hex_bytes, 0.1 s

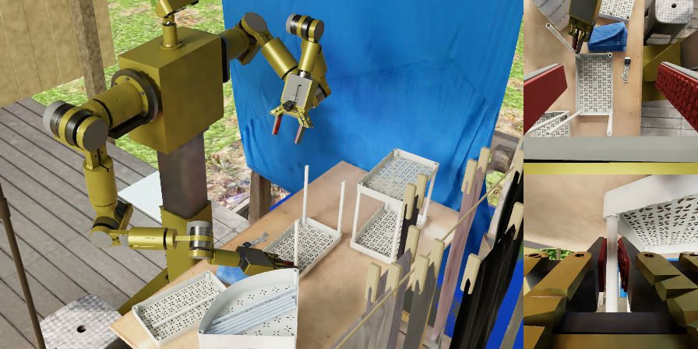R 95 1333 1423, 79 49 37, -43 0 90, 11. L 77 984 1641, -26 91 -34, -78 1 62, 80. Camera 1401, 0 56 83, 100 0 0

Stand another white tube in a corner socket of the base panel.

7E37F47FE8187E6807FFF800800800800800800002
